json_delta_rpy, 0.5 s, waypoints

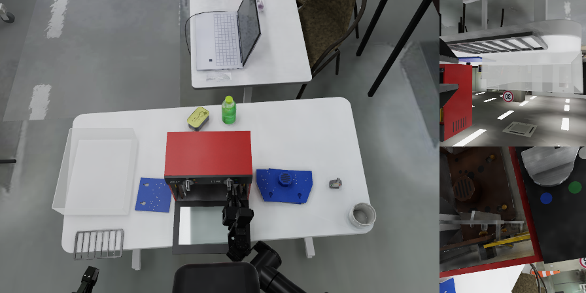R 474 -65 136, 99 0 -16, -3 -97 -24, 4. L 239 432 50, 96 -29 1, -1 0 100, 24. Camera 49 -25 1329, 45 0 -89, -5 -100 -2

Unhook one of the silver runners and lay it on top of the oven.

{"right": {"position": {"x": 0.6, "y": 7.0, "z": 6.1}, "rotation": {"roll": 8.2, "pitch": 0.0, "yaw": -0.3}, "grip": 0.00}, "left": {"position": {"x": -0.1, "y": 0.1, "z": 0.0}, "grip": 0.23}}
